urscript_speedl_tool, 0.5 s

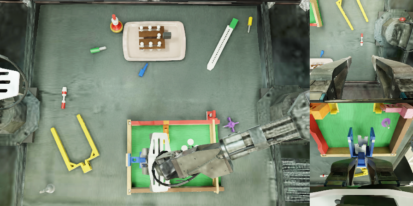R -22 759 -30, -40 92 0, 0 0 -100, 14. L -298 519 116, 0 100 0, -100 0 0, 37. Camera 858, 2 98 18, 100 -2 0

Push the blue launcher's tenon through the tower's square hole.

speedl(in_tool([-0.008, 0.001, 0.004, 0.00, 0.00, 0.00]), a=5) # right
rq_move(255) # right
speedl(in_tool([0.000, 0.000, 0.000, 0.00, 0.00, 0.00]), a=5) # left
rq_move(71) # left
